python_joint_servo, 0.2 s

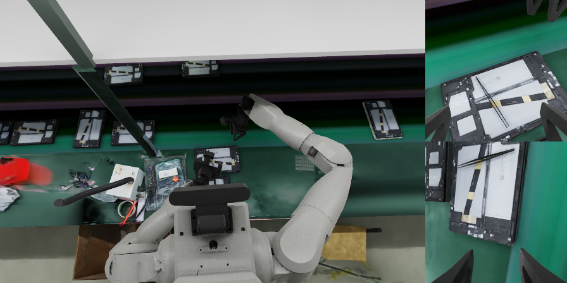R joints -64 -43 84 81 -17 -31 83, 550 -140 129, -41 33 -85, 91 11 -39, 43. L joints -2 28 -45 -128 47 45 -48, 419 -7 148, 74 -27 -62, -35 -94 -1, 87. Camera 54 -10 1296, 38 -1 -93, -7 -100 -2
right.servo_j([-1.123, -0.743, 1.458, 1.411, -0.293, -0.540, 1.456])
right.gripper.move(0.043)
left.servo_j([-0.039, 0.488, -0.777, -2.230, 0.815, 0.784, -0.844])
left.gripper.move(0.087)

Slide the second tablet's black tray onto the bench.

right.servo_j([-1.131, -0.742, 1.450, 1.411, -0.294, -0.541, 1.445])
right.gripper.move(0.045)
left.servo_j([-0.040, 0.487, -0.777, -2.230, 0.813, 0.785, -0.847])
left.gripper.move(0.088)
